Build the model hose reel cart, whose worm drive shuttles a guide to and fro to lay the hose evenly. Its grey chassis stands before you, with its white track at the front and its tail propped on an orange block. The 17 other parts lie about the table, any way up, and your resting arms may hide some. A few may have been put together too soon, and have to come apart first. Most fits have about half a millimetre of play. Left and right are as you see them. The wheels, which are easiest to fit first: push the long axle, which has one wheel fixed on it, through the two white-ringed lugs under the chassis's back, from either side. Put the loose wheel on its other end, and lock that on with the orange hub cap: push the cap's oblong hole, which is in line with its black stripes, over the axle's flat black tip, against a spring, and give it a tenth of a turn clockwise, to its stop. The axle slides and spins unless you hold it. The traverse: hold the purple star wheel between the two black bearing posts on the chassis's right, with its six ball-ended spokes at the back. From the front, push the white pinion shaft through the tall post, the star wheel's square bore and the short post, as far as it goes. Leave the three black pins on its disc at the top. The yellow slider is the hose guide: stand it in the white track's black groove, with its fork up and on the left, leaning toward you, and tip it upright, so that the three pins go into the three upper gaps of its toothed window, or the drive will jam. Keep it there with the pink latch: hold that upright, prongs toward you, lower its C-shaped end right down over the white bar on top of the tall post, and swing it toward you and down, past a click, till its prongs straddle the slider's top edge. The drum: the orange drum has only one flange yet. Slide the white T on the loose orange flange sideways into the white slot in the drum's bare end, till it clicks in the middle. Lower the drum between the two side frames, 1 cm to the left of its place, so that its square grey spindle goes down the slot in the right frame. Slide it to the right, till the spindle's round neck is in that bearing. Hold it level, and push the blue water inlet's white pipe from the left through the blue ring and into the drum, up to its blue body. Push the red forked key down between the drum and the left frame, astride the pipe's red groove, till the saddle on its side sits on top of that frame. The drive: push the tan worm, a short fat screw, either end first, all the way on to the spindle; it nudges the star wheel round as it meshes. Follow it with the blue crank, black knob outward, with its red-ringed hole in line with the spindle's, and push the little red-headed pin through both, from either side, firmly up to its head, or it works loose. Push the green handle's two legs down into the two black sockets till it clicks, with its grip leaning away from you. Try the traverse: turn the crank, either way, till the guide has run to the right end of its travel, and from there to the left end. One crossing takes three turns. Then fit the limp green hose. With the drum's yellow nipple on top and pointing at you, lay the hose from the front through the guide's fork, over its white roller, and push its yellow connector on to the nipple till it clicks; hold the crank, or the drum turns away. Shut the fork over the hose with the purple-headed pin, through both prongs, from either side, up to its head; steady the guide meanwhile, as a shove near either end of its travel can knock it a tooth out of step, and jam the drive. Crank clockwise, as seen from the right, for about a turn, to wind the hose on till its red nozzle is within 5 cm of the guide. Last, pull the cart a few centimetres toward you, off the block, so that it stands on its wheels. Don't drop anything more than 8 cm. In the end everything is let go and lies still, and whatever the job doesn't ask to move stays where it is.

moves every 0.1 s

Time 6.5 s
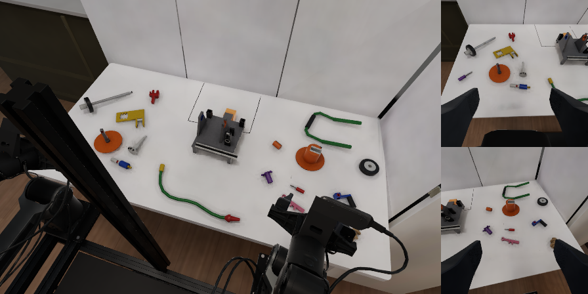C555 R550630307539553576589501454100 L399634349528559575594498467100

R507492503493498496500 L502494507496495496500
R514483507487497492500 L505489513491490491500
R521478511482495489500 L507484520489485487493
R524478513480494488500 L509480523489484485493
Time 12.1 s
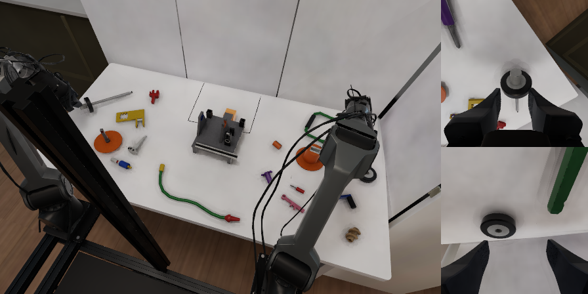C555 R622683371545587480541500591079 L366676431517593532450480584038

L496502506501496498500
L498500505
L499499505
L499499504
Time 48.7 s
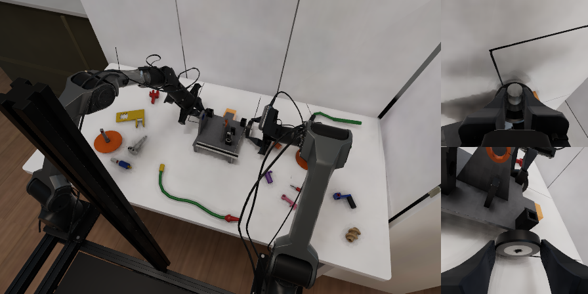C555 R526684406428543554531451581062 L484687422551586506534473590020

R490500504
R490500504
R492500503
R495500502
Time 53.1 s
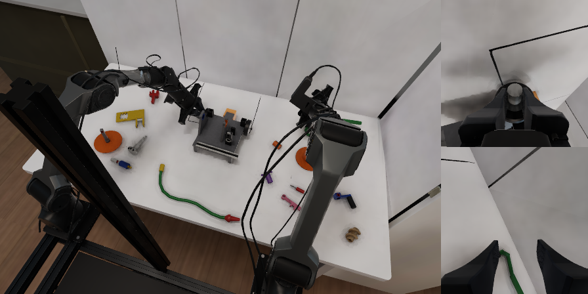C555 R581668423513553584553425539052 L484687422551586506534473590020

R525500482485520499500
R517503478484518502500
R505505475482514506500
R496506473481512509500
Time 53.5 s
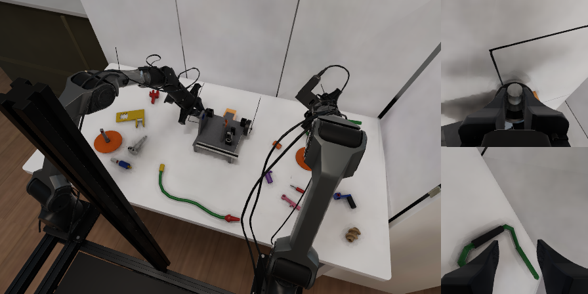C555 R587670416526567569564434540052 L484687422551586506534473590020

R482507473481507512500
R473506473482504515500
R463503476483499517500
R457500478485497519500
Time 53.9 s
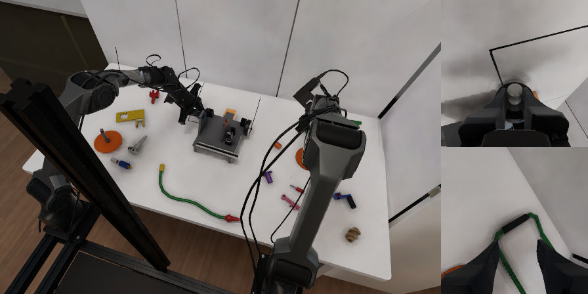C555 R580673408517583552576455547052 L484687422551586506534473590020

R466498486490496513500
R464495488492494513495
R461492488493493514495
R464491490494493513500
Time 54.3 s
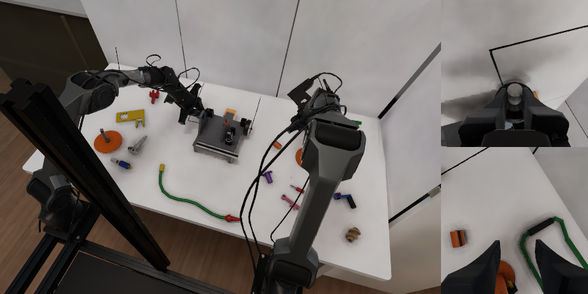C555 R569673404501589545581473553048 L484687422551586506534473590020

R461488491495491514500
R458485491495490515500
R461485491496490514500
R458484490497489515500
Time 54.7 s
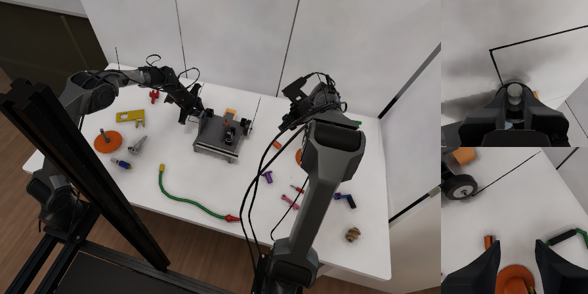C555 R558670401484590540580488559048 L484687422551586506534473590020

R456485489498487516500
R469501484499489514493
R484515481499492511493
R494521481499495507500
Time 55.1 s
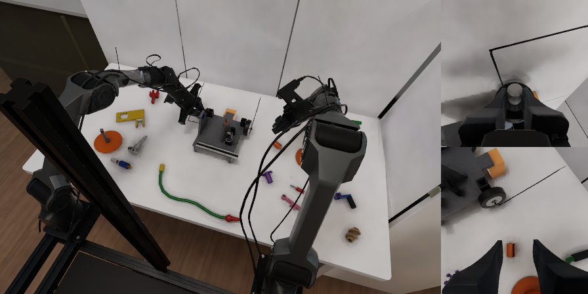C555 R549671397467587537575500566042 L484687422551586506534473590020

R503522482499498504494
R506521485499499502494
R506520487
R504518488
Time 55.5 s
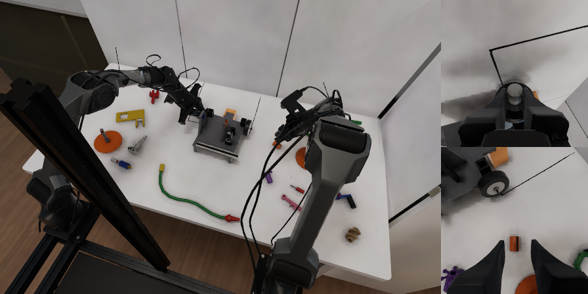C555 R551676394465586537575502566036 L484687422551586506534473590020

R503515489
R502512491499499501500
R501510492
R501510492
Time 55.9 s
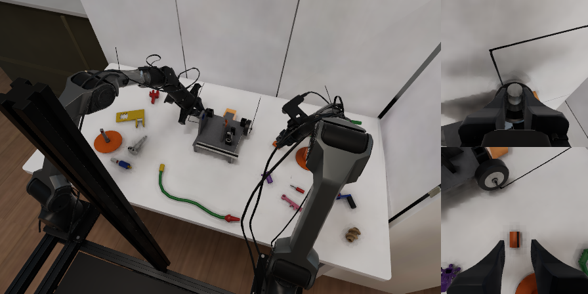C555 R553680391465586537575502566036 L484687422551586506534473590020

R501510491
R501510491
R500508492
R499505494
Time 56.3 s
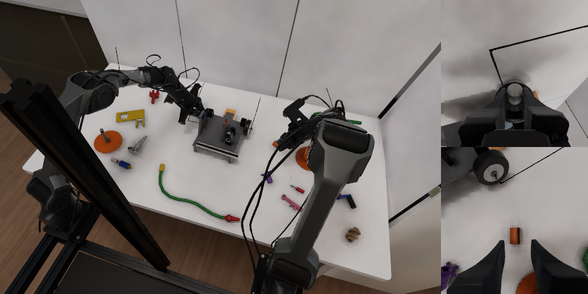C555 R554682390465586537575502566036 L484687422551586506534473590020

R498503495
R498503496
R498503496
R498503496
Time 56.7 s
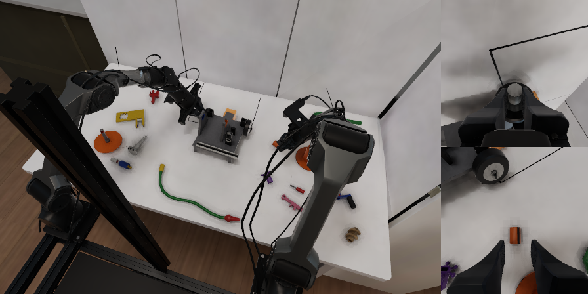C555 R554683390465586537575502566036 L484687422551586506534473590020

R498502496
R499501497
R499501498
hold
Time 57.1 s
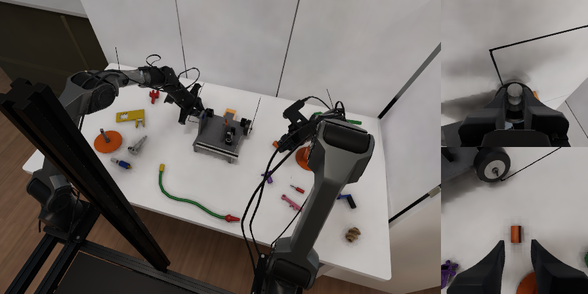C555 R554683389465586536575503566036 L484687422551586506534473590020

hold
hold
R494508503502500497500
R489516507505500494500
R489520510506501492500
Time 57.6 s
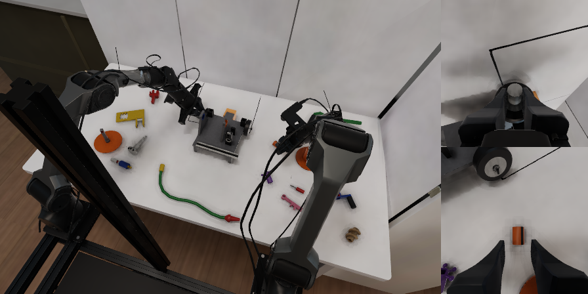C555 R552686390467586538575499566036 L484687422551586506534473590020

R489520512507500492500
R493516511505500494500
R494513510503500497500
R497508507
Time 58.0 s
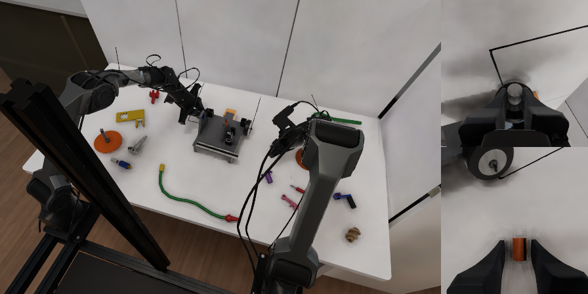C555 R549692392472586542575493566036 L484687422551586506534473590020

R498504505
R499500504
R499498504
R499498504501499499464
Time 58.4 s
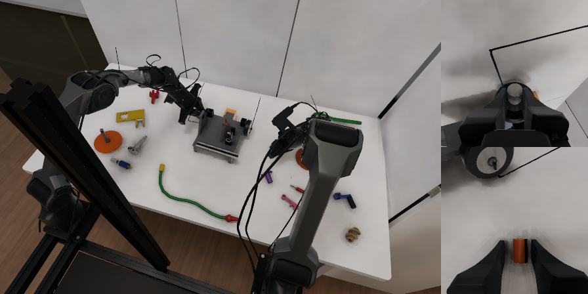C555 R549693392472586542575493566029 L484687422551586506534473590020

R499498504501500499464
R500498504501500499479
R500498503501500499481
R500499502501500499481
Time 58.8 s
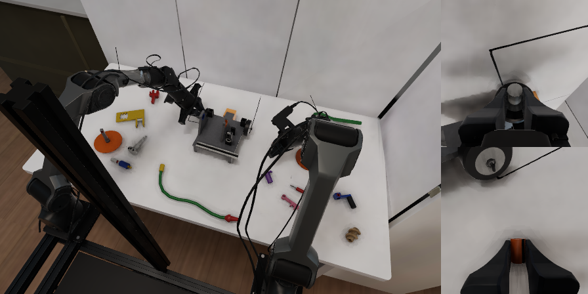C555 R549692393472586543575492566020 L484687422551586506534473590020

R500499501500500500481
R500484500
R500468500
R499471499
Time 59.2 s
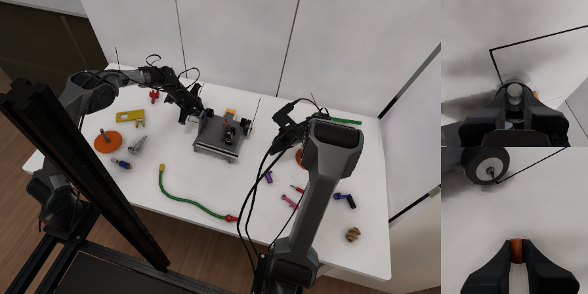C555 R550688394473586543575491565020 L484687422551586506534473590020

R498481499
R498493498
R498497497
R498497498
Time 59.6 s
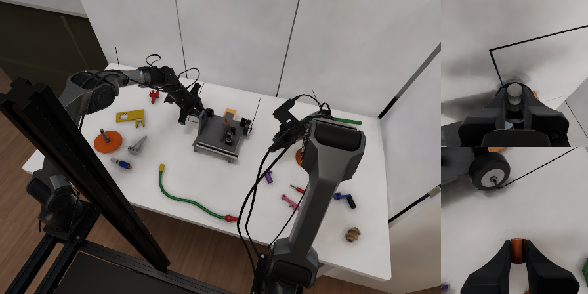C555 R549685393473586543575491566020 L484687422551586506534473590020

R499498499
hold
hold
hold
R493502501498506502490
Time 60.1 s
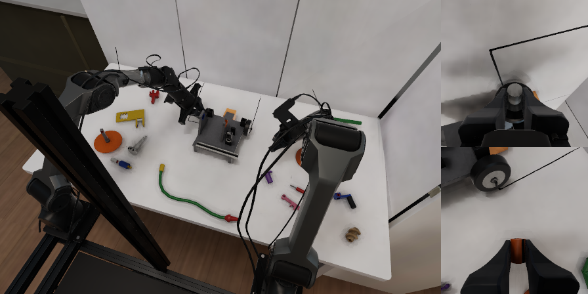C555 R549684393472586543575492565020 L484687422551586506534473590020

R486503503497513505490
R481504504495518508490
R481505505494520508490
R483505506495520508490
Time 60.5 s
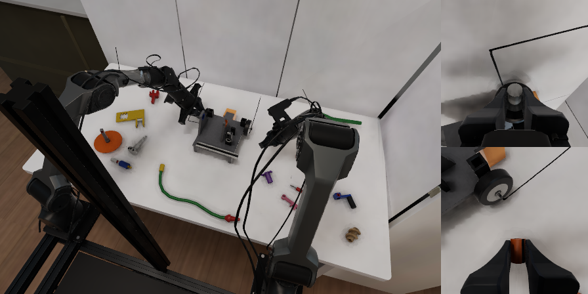C555 R543685394472586542585502552020 L484687422551586506534473590020

R486507505495519507490
R492507503497512504490
R496511502498508503490
R499514501498505501490
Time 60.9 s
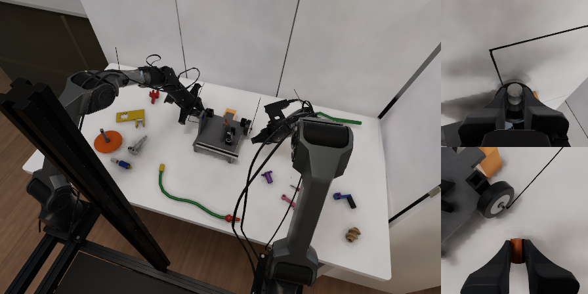C555 R539686395473586543591508541020 L484687422551586506534473590020

R500516500499505501490
R501515500499504500490
R501514500
R502514500
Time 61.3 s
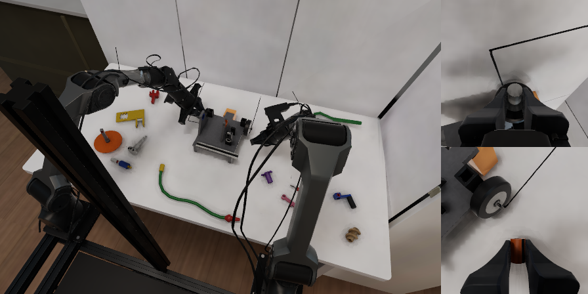C555 R539688395473586543592510538020 L484687422551586506534473590020

R502515500
R502513500
R502510499
R502507499
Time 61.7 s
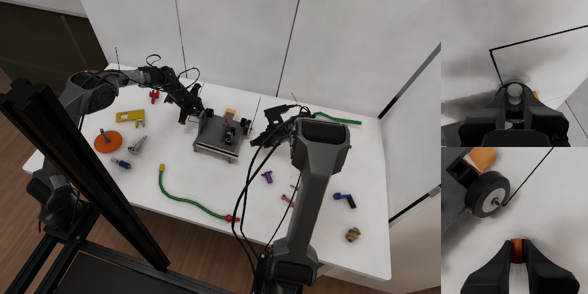C555 R539691395473586543592510538020 L484687422551586506534473590020

R502506499
R502506500
R502506499
R502505499
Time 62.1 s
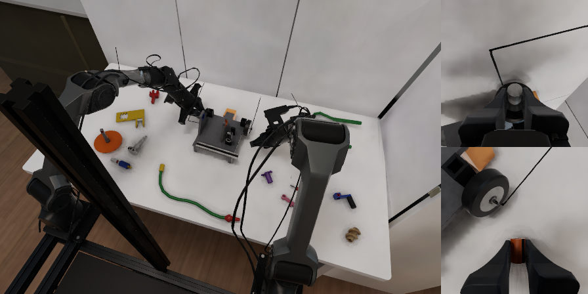C555 R539692395474586543592509538020 L484687422551586506534473590020

R501503499
hold
hold
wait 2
R500500500500500500514
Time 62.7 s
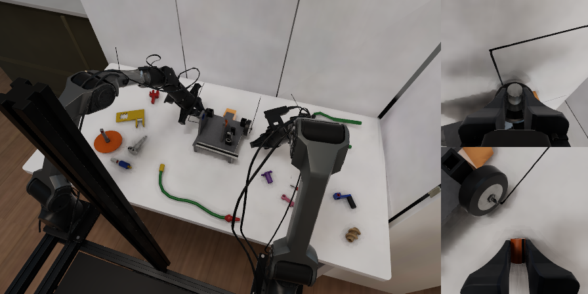C555 R539692395474587543592509537020 L484687422551586506534473590020

R500500500500500500510
R500500500500500500508
hold
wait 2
R505487494
